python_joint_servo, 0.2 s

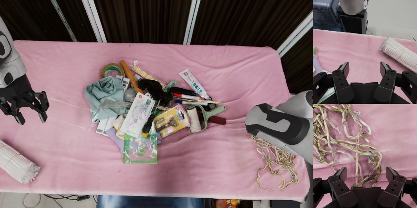R joints -7 22 -10 -134 9 155 111, 485 -414 42, -1 0 -100, 1 100 0, 75. L joints 13 12 6 -113 3 90 142, 407 409 233, -56 -12 -82, -20 98 0, 59. Camera 252 5 859, 36 2 -93, 8 -100 1
right.servo_j([-0.124, 0.386, -0.180, -2.339, 0.154, 2.710, 1.932])
right.gripper.move(0.075)
left.servo_j([0.230, 0.209, 0.110, -1.975, 0.054, 1.579, 2.479])
left.gripper.move(0.059)

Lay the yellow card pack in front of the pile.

right.servo_j([-0.123, 0.380, -0.180, -2.342, 0.153, 2.709, 1.933])
